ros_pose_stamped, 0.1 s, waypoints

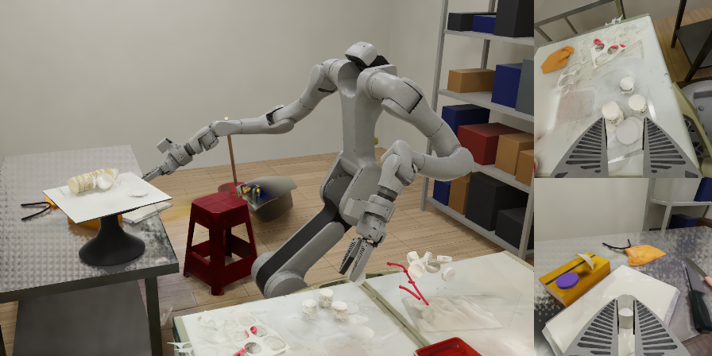R 719 -506 113, 79 -25 -56, -30 -95 1, 25. L 263 468 113, 53 17 -83, -6 -97 -24, 63. Camera 956 1687 911, -32 -88 -34, -94 34 0
right_pose: {position: {x: 0.7194, y: -0.5058, z: 0.1131}, orientation: {x: 0.873, y: -0.133, z: 0.464, w: 0.075}}
right_gripper: {position: 0.0251}
left_pose: {position: {x: 0.2629, y: 0.4678, z: 0.1134}, orientation: {x: -0.954, y: 0.062, z: -0.272, w: 0.107}}
left_gripper: {position: 0.0627}

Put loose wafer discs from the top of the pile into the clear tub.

right_pose: {position: {x: 0.7200, y: -0.5059, z: 0.1126}, orientation: {x: 0.871, y: -0.137, z: 0.466, w: 0.069}}
right_gripper: {position: 0.0261}
left_pose: {position: {x: 0.2619, y: 0.4709, z: 0.1138}, orientation: {x: -0.954, y: 0.061, z: -0.271, w: 0.115}}
left_gripper: {position: 0.0640}
